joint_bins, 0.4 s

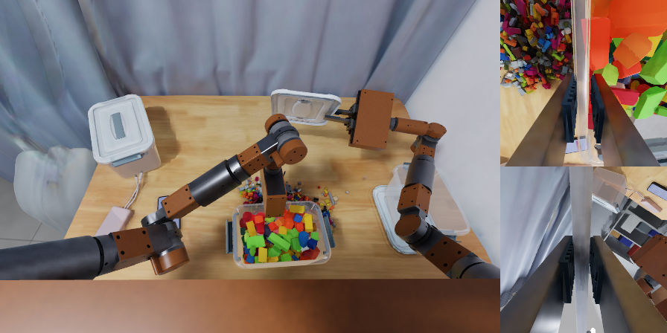R joints 135 -86 -51 -48 66 108 57, 577 -229 300, 21 98 1, -84 19 -50, 11. L joints -119 -119 149 -79 -19 119 14, 356 -52 164, -11 0 -99, -99 -6 11, 10. Torso joints 222. Base. Camera 64 -2 783, 57 0 -83, 0 -100 0

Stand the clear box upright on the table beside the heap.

128 131 122 129 134 126 60 0 125 126 126 125 126 134 127 0 128 128 128 128
